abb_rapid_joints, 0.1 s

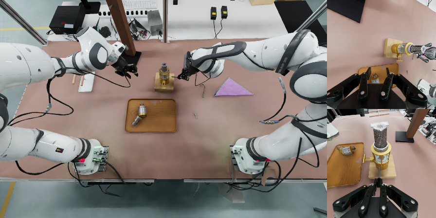R joints 12 22 26 -122 52 158 -95, 496 -96 133, 7 57 -82, 99 -12 0, 12. L joints -16 -3 -13 -136 -33 140 -5, 445 220 225, 0 -40 -91, 1 -91 40, 52. Camera -53 17 935, 35 1 -94, -1 -100 -1
T_ROB_R: MoveAbsJ [12.0,22.3,26.0,-121.6,52.4,158.2,-94.6], vmax, fine, tool0;
T_ROB_R: g_MoveTo 12.4;
T_ROB_L: MoveAbsJ [-15.9,-3.3,-13.0,-135.7,-32.6,140.0,-5.3], vmax, fine, tool0;
T_ROB_L: g_MoveTo 51.9;

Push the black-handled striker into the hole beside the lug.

T_ROB_R: MoveAbsJ [13.4,25.5,25.1,-119.3,50.5,160.1,-93.1], vmax, fine, tool0;
T_ROB_R: g_MoveTo 0.4;
